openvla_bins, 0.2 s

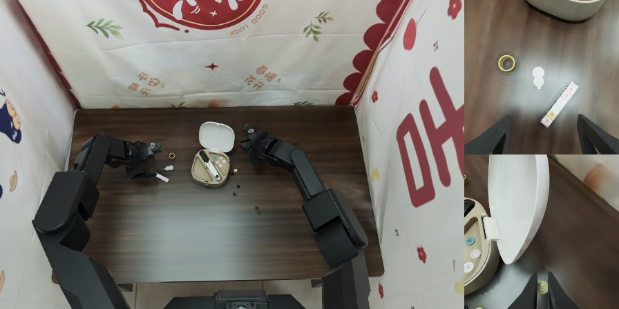R 32 -34 1323, -67 -18 72, 56 -76 33, 9. L -257 36 1288, 49 26 83, 20 90 -40, 59. Camera 1254, 1 -40 -91

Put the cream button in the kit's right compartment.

126 145 108 115 144 126 10 128 128 128 128 128 128 152
